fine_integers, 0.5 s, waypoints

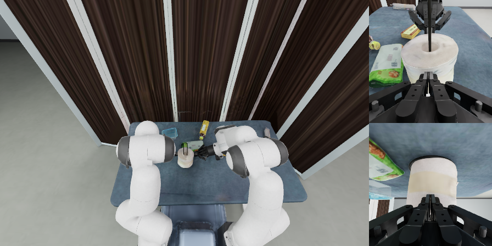R 471 8 100, -1 86 -51, -100 -1 0, 1. L 467 159 103, 3 -86 -51, -100 -3 0, 1. Camera -128 72 1120, 67 2 -75, 4 -100 0
47092,821,9977,-16018,15815,9183,149,46708,15879,10289,16198,-15714,9236,127

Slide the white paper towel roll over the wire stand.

45619,-2283,10478,-14850,16807,10357,0,48573,20873,9844,16043,-15665,9325,0
